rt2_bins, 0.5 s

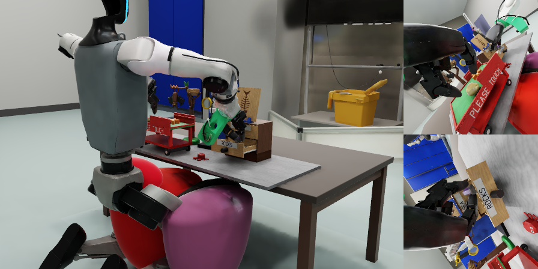R 368 -139 92, 64 -33 -69, 19 94 -26, 17, tips 5 74 131, 3 101 124, -42 41 60. L 245 192 158, 49 7 -87, -15 99 0, 51, tips 1 -54 132, -3 -115 128, -42 -40 59. Camera -521 -933 352, 66 72 -20, 74 -67 0

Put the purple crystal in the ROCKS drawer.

0 128 128 119 128 128 128 255 128 128 128 128 128 128 128 128 128 128 128 128 128 128 128 100 128 128 128 128 128 128 128 128 128
